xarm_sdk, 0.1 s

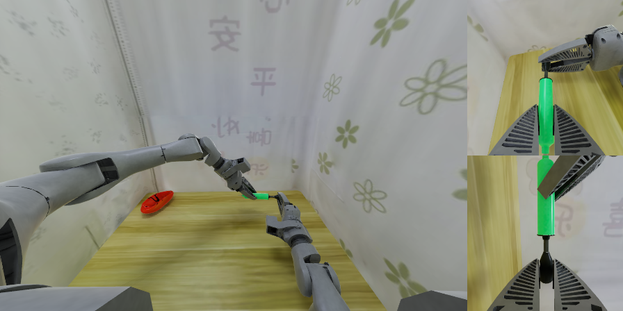R 372 -195 118, 99 -6 -14, 14 0 99, 25. L 378 -69 126, 6 -65 -76, -99 5 -12, 27. Base. Camera -124 23 593, 89 1 -45, 1 -100 0
right.set_servo_cartesian([372.2, -195.2, 118.2, 98.1, 0.4, 86.8])
right.set_gripper_position(174)
left.set_servo_cartesian([378.1, -68.8, 125.8, -171.2, -39.8, -98.7])
left.set_gripper_position(189)
base.move(0.0, 0.0, 0.0)

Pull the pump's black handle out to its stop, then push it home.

right.set_servo_cartesian([370.6, -227.3, 118.4, 98.1, 0.2, 86.6])
right.set_gripper_position(0)
left.set_servo_cartesian([378.4, -68.8, 125.8, -171.2, -39.8, -98.7])
left.set_gripper_position(0)
base.move(-0.1, 0.0, 0.0)
